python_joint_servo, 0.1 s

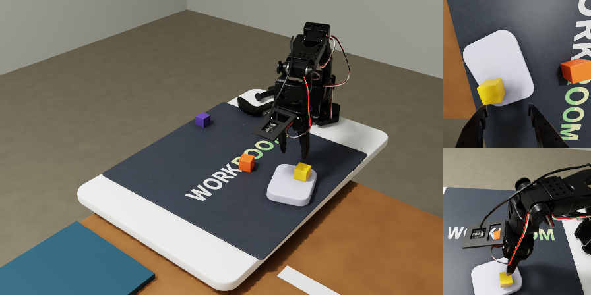R joints -6 17 -13 78 71, 248 33 69, 14 2 -99, -27 -96 -6, 39. Camera 1054 290 606, -75 -38 -54, -45 89 0
arm.servo_j([-0.112, 0.292, -0.232, 1.358, 1.235])
arm.gripper.move(0.039)

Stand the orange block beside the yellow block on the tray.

arm.servo_j([-0.029, 0.300, -0.259, 1.383, 1.126])
arm.gripper.move(0.037)
